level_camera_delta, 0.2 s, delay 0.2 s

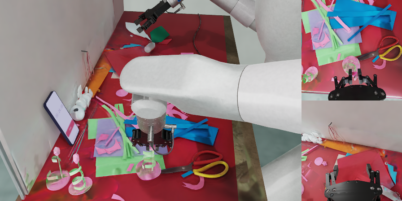R -42 483 1148, -79 59 -15, -17 3 99, 71. L 4 532 552, 2 91 42, 100 1 -6, 14. Camera 661, 0 59 81, 100 0 0

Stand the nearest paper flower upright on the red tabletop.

L606503468500500499497
